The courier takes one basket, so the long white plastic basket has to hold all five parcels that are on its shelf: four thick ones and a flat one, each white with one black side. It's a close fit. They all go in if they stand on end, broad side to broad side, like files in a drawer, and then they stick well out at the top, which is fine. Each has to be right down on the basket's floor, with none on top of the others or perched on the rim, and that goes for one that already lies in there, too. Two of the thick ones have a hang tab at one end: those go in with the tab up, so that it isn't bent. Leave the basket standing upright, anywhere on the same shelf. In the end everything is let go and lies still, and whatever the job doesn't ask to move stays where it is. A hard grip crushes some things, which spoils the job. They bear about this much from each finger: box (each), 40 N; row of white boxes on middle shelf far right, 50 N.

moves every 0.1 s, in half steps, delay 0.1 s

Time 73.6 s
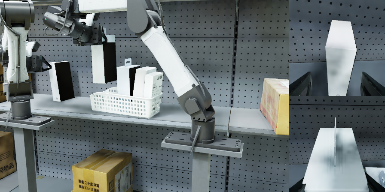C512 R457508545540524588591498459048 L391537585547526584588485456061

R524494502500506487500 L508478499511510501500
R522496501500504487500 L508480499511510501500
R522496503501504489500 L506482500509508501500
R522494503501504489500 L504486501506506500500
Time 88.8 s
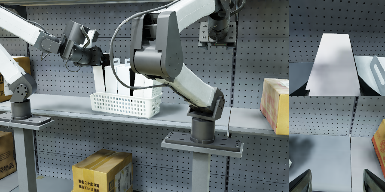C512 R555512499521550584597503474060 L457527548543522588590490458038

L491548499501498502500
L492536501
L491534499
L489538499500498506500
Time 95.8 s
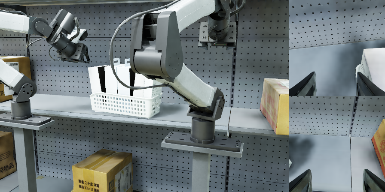C512 R555512499521550584597503474060 L438527558533550580592504460050

done
